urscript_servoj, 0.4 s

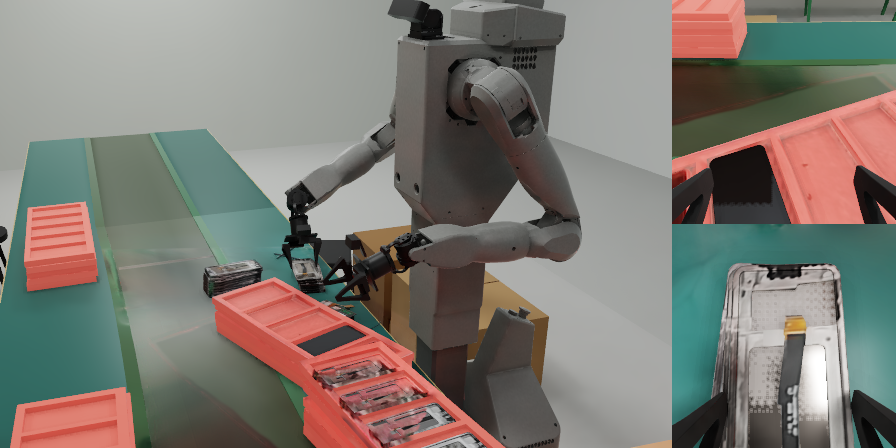R joints 18 -51 14 103 3 -11 58, 357 -275 54, 7 58 -81, 99 -15 -2, 77. L joints -32 4 2 -126 4 25 0, 438 242 210, 93 -1 -37, -1 -100 -1, 89. Camera 951 1707 943, -31 -89 -34, -94 33 0
servoj([0.3163, -0.8951, 0.2423, 1.8009, 0.0525, -0.1858, 1.0087]) # right
rq_move(38) # right
servoj([-0.5586, 0.0768, 0.0302, -2.1946, 0.0733, 0.4398, -0.0027]) # left
rq_move(2) # left

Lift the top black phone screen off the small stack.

servoj([0.3351, -0.9117, 0.2067, 1.8409, 0.0111, -0.2215, 1.0296]) # right
rq_move(71) # right
servoj([-0.5406, 0.0532, 0.0383, -2.1909, 0.1480, 0.4736, 0.0317]) # left
